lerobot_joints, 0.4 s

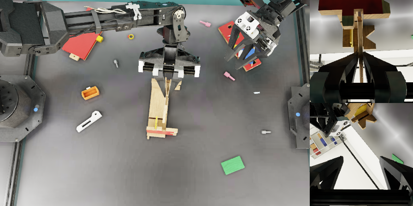R joints -54 -5 38 61 79 -10, 108 -167 178, -59 63 -50, 3 -60 -80, 60. L joints 20 35 -17 -38 91 -59, 39 -3 111, -66 3 -75, -7 -100 2, 6. Camera -173 14 812, 25 2 -97, 3 -100 -1
{"right_j1.pos": -54.1, "right_j2.pos": -4.9, "right_j3.pos": 37.8, "right_j4.pos": 61.0, "right_j5.pos": 79.3, "right_j6.pos": -9.6, "right_grip.pos": 99, "left_j1.pos": 20.3, "left_j2.pos": 34.5, "left_j3.pos": -16.7, "left_j4.pos": -37.5, "left_j5.pos": 91.1, "left_j6.pos": -59.2, "left_grip.pos": 9}

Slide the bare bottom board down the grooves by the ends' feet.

{"right_j1.pos": -54.1, "right_j2.pos": -4.9, "right_j3.pos": 37.8, "right_j4.pos": 61.0, "right_j5.pos": 79.3, "right_j6.pos": -9.6, "right_grip.pos": 100, "left_j1.pos": 23.5, "left_j2.pos": 38.2, "left_j3.pos": -16.6, "left_j4.pos": -44.1, "left_j5.pos": 93.7, "left_j6.pos": -55.3, "left_grip.pos": 0}
